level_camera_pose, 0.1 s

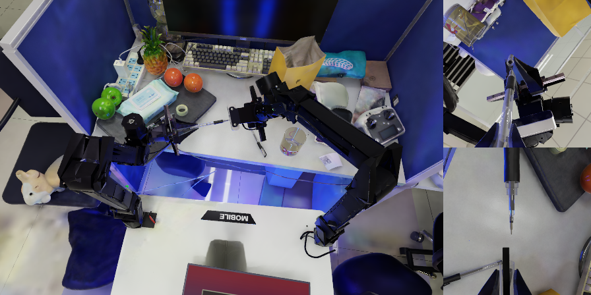R 86 712 495, -44 83 35, -22 -48 85, 10. L -80 717 461, 97 0 25, -16 -76 63, 8. Camera 894, 1 88 47, 100 -1 0
R521678374456583535478452585010 L480679365597500525484424563008

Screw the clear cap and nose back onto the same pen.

R519677374455582536479452585000 L480679365597500525484424563000
